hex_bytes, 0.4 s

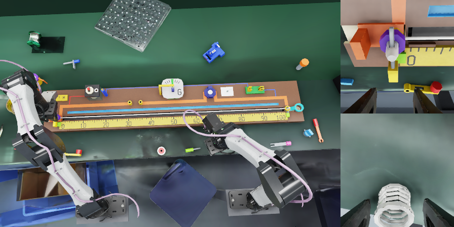R 198 1064 151, 2 100 -4, 93 -1 36, 50. L -496 982 252, 2 96 -28, 100 -1 3, 33. Camera 1084, 0 96 27, 100 0 0

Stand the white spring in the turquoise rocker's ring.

7FF8058028008008006F3800800800800800800A18
